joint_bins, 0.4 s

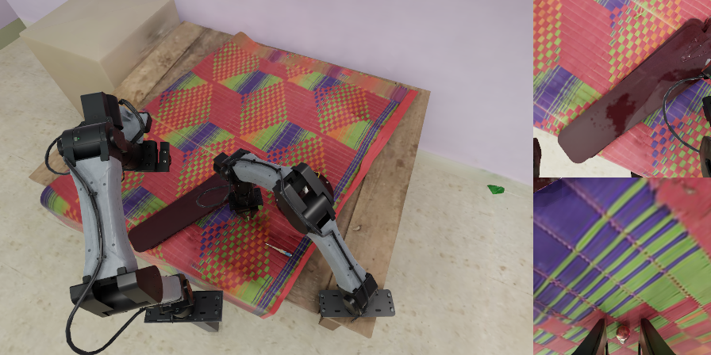R joints 45 134 104 -69 -6 34, 277 67 14, -17 -2 -98, 18 -98 -1, 22. L joints 13 78 99 -83 6 12, 281 286 325, 48 1 -88, -1 -100 -1, 98. Camera -149 -10 923, 53 1 -85, -1 -100 -2

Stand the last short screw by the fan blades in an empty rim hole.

128 129 130 127 128 127 25 128 128 128 128 128 128 255
